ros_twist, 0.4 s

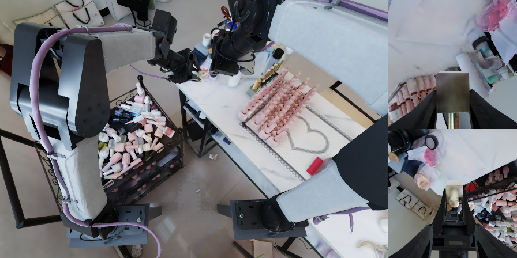R 416 -79 304, 41 29 -86, -91 13 -39, 42. L 457 -37 215, 17 -71 -69, 92 -14 37, 30. Camera 41 5 665, 41 -4 -91, -4 -100 3

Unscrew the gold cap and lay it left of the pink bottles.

right_twist: {linear: {x: 0.000, y: 0.000, z: 0.001}, angular: {x: 0.00, y: 0.00, z: 0.00}}
right_gripper: {position: 0.041}
left_twist: {linear: {x: -0.002, y: -0.001, z: -0.002}, angular: {x: 0.01, y: 0.01, z: 0.00}}
left_gripper: {position: 0.000}
